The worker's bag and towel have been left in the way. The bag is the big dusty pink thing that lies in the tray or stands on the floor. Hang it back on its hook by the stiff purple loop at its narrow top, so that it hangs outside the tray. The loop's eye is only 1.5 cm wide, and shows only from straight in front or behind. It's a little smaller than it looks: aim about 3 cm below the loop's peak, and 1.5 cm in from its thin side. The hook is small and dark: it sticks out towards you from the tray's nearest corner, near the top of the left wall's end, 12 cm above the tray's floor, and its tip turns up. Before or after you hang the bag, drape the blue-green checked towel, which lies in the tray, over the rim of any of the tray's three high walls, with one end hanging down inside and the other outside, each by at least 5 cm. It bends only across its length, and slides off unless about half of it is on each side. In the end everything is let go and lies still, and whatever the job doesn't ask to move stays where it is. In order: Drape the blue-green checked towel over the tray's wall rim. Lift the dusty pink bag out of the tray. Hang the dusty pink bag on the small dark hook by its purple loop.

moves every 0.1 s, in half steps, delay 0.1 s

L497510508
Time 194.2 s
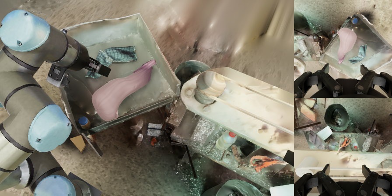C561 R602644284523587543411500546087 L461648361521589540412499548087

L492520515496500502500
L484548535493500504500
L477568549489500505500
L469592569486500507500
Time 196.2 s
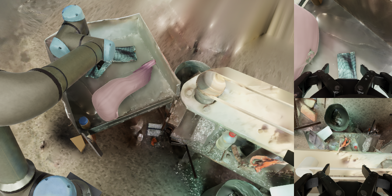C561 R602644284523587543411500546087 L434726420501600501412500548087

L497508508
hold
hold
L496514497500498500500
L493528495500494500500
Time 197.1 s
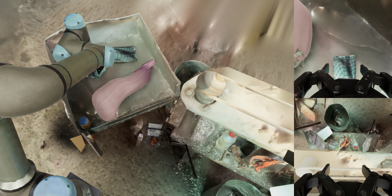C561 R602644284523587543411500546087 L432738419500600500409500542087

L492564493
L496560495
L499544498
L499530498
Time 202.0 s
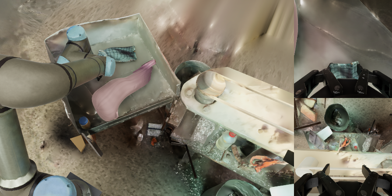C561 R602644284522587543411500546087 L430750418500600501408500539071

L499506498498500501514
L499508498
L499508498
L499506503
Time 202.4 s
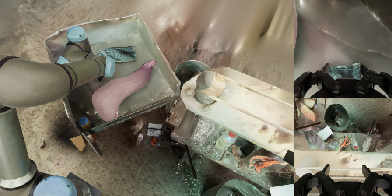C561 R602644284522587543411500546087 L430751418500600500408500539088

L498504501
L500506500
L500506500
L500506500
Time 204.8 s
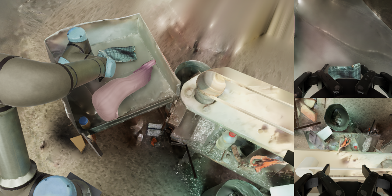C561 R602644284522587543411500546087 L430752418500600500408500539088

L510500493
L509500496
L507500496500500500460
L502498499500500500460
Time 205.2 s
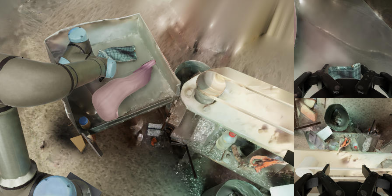C561 R602644284522587543411500546087 L431752418500600500408500539087

L502500499500500500460
L500500500500500500460
L500500500500500500460
L500500500500500500460
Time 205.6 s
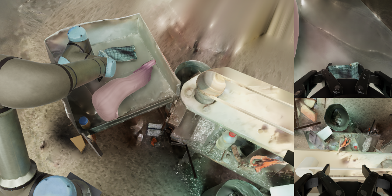C561 R602644284522587543411500546087 L431750418500600500408500539073

L499498498500500500460
hold
hold
hold
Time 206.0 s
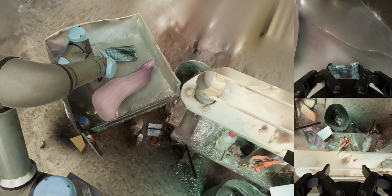C561 R602644284522587543411500546087 L431750418500600501408500539073

hold
L500486500
L500474500
L496456497501502502490
L495448498
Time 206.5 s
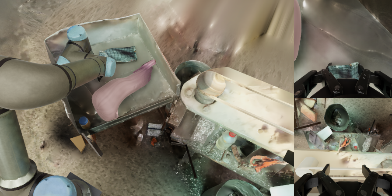C561 R602644284522587543411500546087 L431748417500600500408500539073

L481426489509506509490
L472412485513510514490
L463398474518514518490
L461396475516516519490
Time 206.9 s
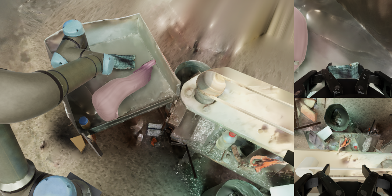C561 R602644284522587543411500546087 L427734415494600506410492543073

L460392473518516518490
L460392473519516520490
L458400469518514518490
L455408467516514519490
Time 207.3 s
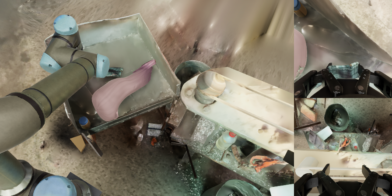C561 R602644284522587543411500546087 L420715410484597518417476550073

L449424465516514519490
L447434464519516520490
L444446463519516520490
L443448461519516520490
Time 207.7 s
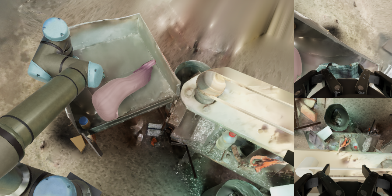C561 R602644284522587543411500546087 L410701404474592531425461554073

L456462468514512515490
L466472476510508511490
L484488490504504505490
L491494495
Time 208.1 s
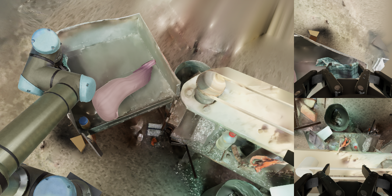C561 R602644284522587543411500546087 L403694398469586540433450555073

hold
hold
hold
hold
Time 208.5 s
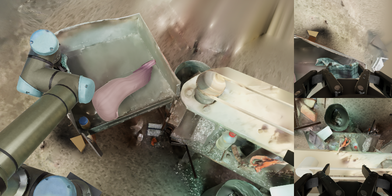C561 R602644284522587543411500546087 L402694398469586541434450555073

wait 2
L489500496
L480500490
L456500479
L444500472
L432506466500494491490
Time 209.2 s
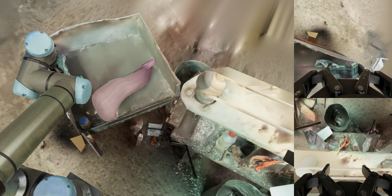C561 R602644284522587543411500546087 L397694396469586541434450555073

L434510466503490483490
L436520465503486474490
L440526465502486472490
L447540468498486470490
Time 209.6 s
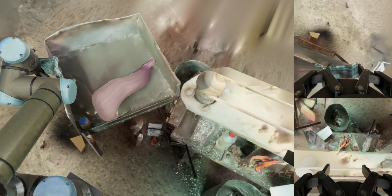C561 R602644284522587543411500546087 L385696390476588540425457550072

L450550471496488469490
L459560476496490469490
L464564477496492469490
L476568483496496469490
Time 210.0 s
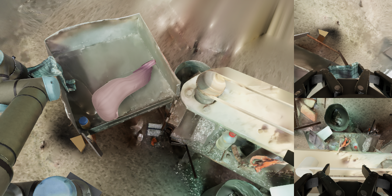C561 R602644284522587543411500546087 L377705384491592537415474545072

L481574485493500468490
L494576492493502468490
L501576497493504468490
L513574505496506469490
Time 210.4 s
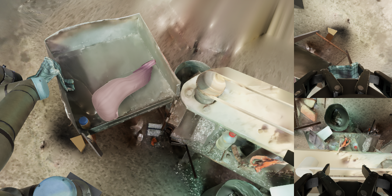C561 R602644284522587543411500546087 L374718382510594534411493545072

L520572508497508470490
L530568512498512470490
L537566515499514471490
L545558520501516470490
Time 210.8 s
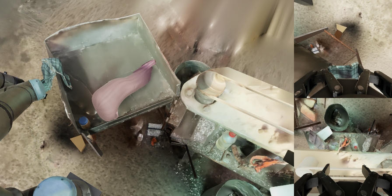C561 R602644284522587543411500546087 L378731383530591530414511550072

L549552523503514474490
L541538520503512479490
L532528515502510486490
L518512509501506493460
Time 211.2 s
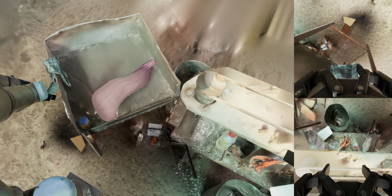C561 R602644284522587543411500546087 L386740386546584528422523558067

L509506505501502497460
L501502502500500500460
L500500500500500500460
L500500500500500500463
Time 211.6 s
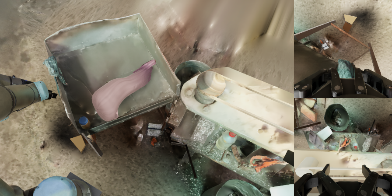C561 R602644284522587543411500546087 L387741387548583528423524559030

L499498503500500500478
L499498503500500500492
hold
hold
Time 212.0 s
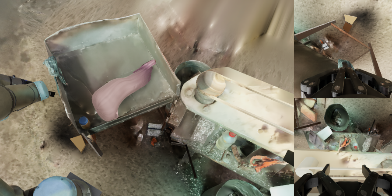C561 R602644284522587543411500546087 L387740387548583528423525559000

hold
L494490496500500500540
L488480493500500500540
L475458485500500500540
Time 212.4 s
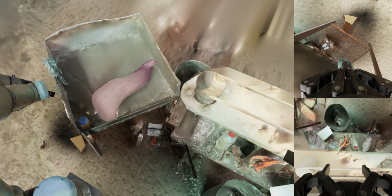C561 R602644284522587543411500546087 L387740387548583528423525559007

L469444482500500500531
L468428480501504506519
L472424480500506513507
L477402476498516528500
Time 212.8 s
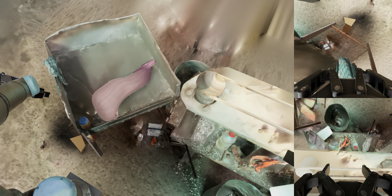C561 R602644284522587543411500546087 L382729384547584527423523560044

L478386473496522538500
L486382476496528542500
L491392482496526542500
L517414498499520530500
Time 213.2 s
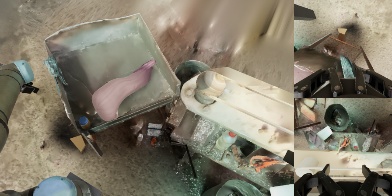C561 R602644284523587543411500546087 L378710379530593520429508570044

L537430511501514520500
L571458532503506505500
L589470545
L609480558503502496500
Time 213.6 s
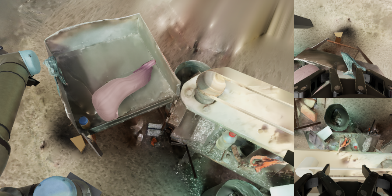C561 R602644284523587543411500546087 L386698382521596518434500575044

L615482562503502496500
L620482564505502496500
L621484565505502496500
L618482564505502496500
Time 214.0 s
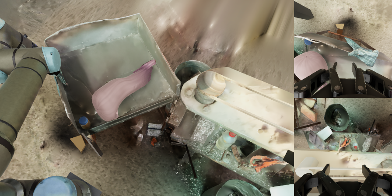C561 R602644284523587543411500546087 L407695393523595520435500576044

L619482566503502496500
L620484564503502496500
L621484565503502496500
L619488562504502494500
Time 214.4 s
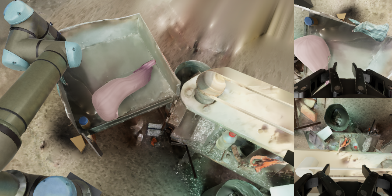C561 R602644284523587543411500546087 L432691406526594522436500577044

L619490560505500496500
L613504545507502501500
L611514535510502506500
L606530517513504509500
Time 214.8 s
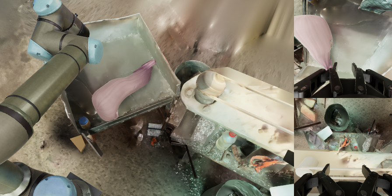C561 R602644284523587543411500546087 L450690415528593525437498578044

L606542508515504513500
L605548500516504514500
L605550500516504514500
L605550500516504514500
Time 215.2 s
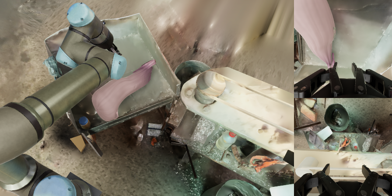C561 R602644284523587543411500546087 L470697417521592534440485578044

L605550500516504514500
L605548500516504514500
L604548498516504514500
L598546499514504515500
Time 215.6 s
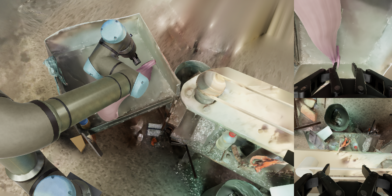C561 R602644284523587543411500546087 L489705417514589543443472578044

L589544501513504514500
L565532501509502509500
L547520501507502505500
L521508501
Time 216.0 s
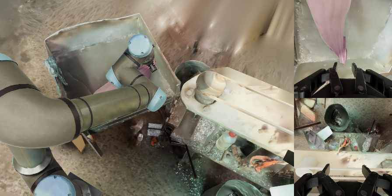C561 R602644284523587543411500546087 L504712417509587549448462576044

L509506500
hold
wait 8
L501510506
L502522513499498498500
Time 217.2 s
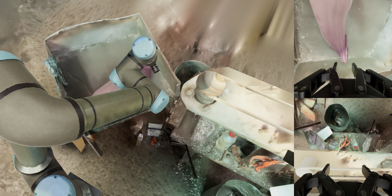C561 R602644284523587543411500546087 L505713417508586550448461576044

L504542527500498496500
L509554536501498493500
L509562540501500493500
L508562539
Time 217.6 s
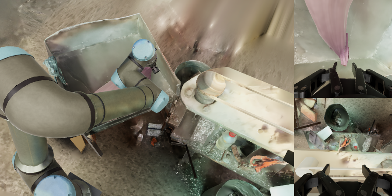C561 R602644284523587543411500546087 L506721422510586550446462575044

L507548532
L506538526
L505528520
L505528520
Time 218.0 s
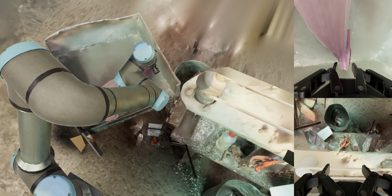C561 R602644284523587543411500546087 L507730427511586550446463575044

L507526519
L507528519
L506526517
L505524515
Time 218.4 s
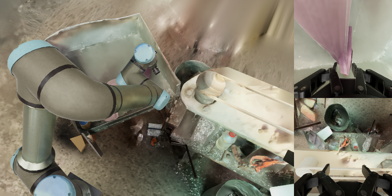C561 R602644284523587543411500546087 L508735430511586550446463575044

L503512510
L503504505
hold
L503498501
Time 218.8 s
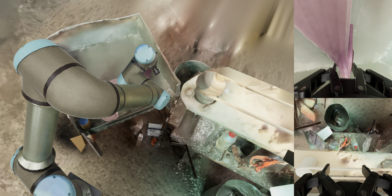C561 R602644284523587543411500546087 L508738432511586550446463575044

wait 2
L503498501499500498460
L501498502499500498460
L500498500499498498460
L500500500500500500472
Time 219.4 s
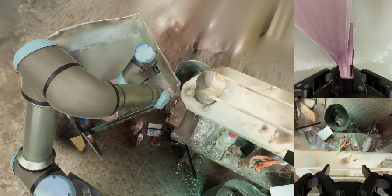C561 R602644284523587543411500546087 L508738432512586550446463575021

L500500500500500500486
L500500500500500500490
L500500500500500500490
L500500500500500500491
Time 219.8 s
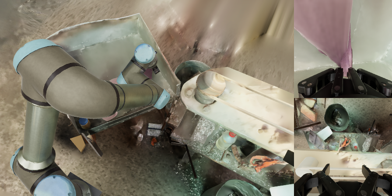C561 R602644284523587543411500546087 L508738432512586550445463575010

hold
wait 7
L501488502503498496491
L500474504506498495491
L500452509513498489491
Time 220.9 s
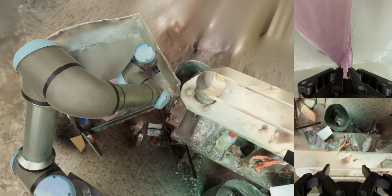C561 R602644284523587543411500546087 L508737432512585551445463575010

L498438514514498488491
L497430517515498486491
L497428517515498486491
L495418516520498481491
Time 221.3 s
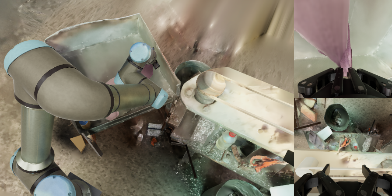C561 R602644284523587543411500546087 L508725435519579559440461570009

L493406517525496479491
L486392516530496474491
L483386515532496473491
L476382510531496472491
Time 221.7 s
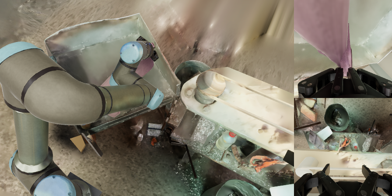C561 R602644284523587543411500546087 L507709437527566570434459563009

L474384506531496472491
L466386499532494471491
L462386494534494470491
L452390488534494470491
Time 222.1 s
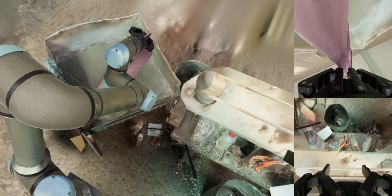C561 R602644284523587543411500546087 L502688438535545582425461553009

L447394483536496469491
L441404475536496469491
L438410468537494466491
L432420462535494467491
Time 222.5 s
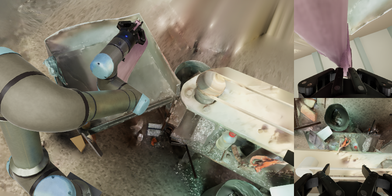C561 R602644284523587543411500546087 L493669435538518591416466542009

L429426459537494466491
L424442455536494469491
L424452450536496469491
L423466447536496469491
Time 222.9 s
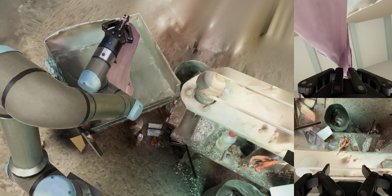C561 R602644284523587543411500546087 L478655426535484592408477531009

L422476445536496469491
L431490449532494471491
L436498456528494475491
L448506461523496478491
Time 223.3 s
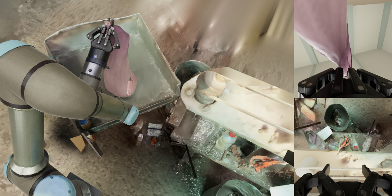C561 R602644284523587543411500546087 L466652417528462588404487525009

L448510463522498480491
L461510470517498485491
L469508477514498488491
L486502489506498495491
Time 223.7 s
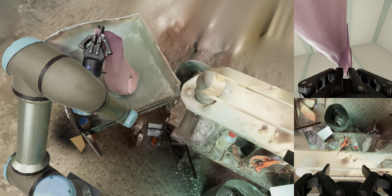C561 R602644284523587543411500546087 L458653411522448582403495523009

L494502496
hold
hold
hold
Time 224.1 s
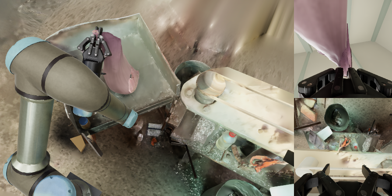C561 R602644284523587543411500546087 L457654410520446582402497522009

hold
L501504502505500496491
L503508505508500494491
L504514509510500493491
L504514509508500494491
L503510505505500496491
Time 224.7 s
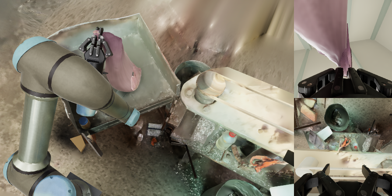C561 R602644284523587543411500546087 L457655411518442579402499522009

L502504504
hold
hold
hold
L500500500500500500535
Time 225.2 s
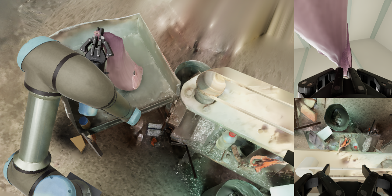C561 R602644284523587543411500546087 L457656411517440578402500522009

L500500500500500500535
L501500502500500500535
L501500502500500500524
L500500500500500500512
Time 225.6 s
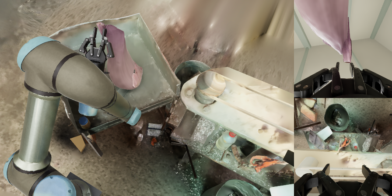C561 R602644284523587543411500546087 L457656412517440578402500522038

L500500500
L500500500493500504500
L501498502487500504500
L499494503468500507500
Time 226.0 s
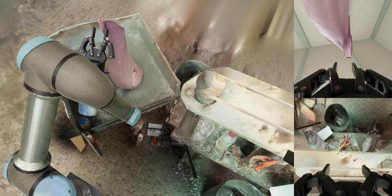C561 R602644284523587543411500546087 L457656412518442580402500522044

L499490503457500508500
L498488496442500513500
L499488494434500515500
L497490488427500516500
